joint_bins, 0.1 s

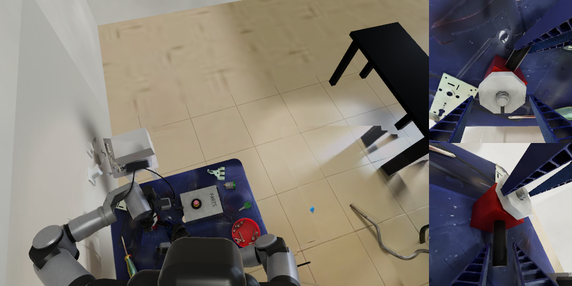R joints -45 -16 100 -85 47 46 -39, 291 166 48, 56 73 -40, 69 -14 71, 35. L joints -43 60 -50 -112 61 86 103, 310 236 96, 0 0 -100, -94 -33 0, 83. Camera 73 -40 1272, 46 0 -89, 1 -100 1

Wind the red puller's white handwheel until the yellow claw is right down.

132 129 123 131 130 123 124 89 129 127 128 129 126 127 127 206
